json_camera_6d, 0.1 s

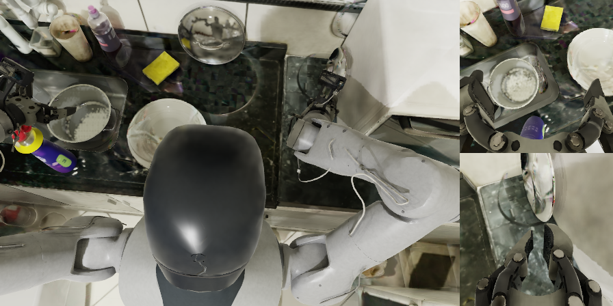R 299 -168 965, 40 -56 73, 89 42 -16, 13. L -458 -148 819, 37 -51 78, 87 48 -10, 120. Camera 1008, 1 -30 -95
{"right": {"position": [0.299, -0.168, 0.965], "rotation": [0.215, -0.715, -0.665, 0.893, 0.420, -0.164], "gripper": 0.013}, "left": {"position": [-0.458, -0.148, 0.819], "rotation": [0.324, -0.716, -0.618, 0.872, 0.480, -0.098], "gripper": 0.120}}

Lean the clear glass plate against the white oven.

{"right": {"position": [0.255, -0.150, 0.960], "rotation": [0.316, -0.745, -0.588, 0.913, 0.408, -0.026], "gripper": 0.018}, "left": {"position": [-0.458, -0.148, 0.819], "rotation": [0.324, -0.717, -0.617, 0.872, 0.479, -0.099], "gripper": 0.120}}
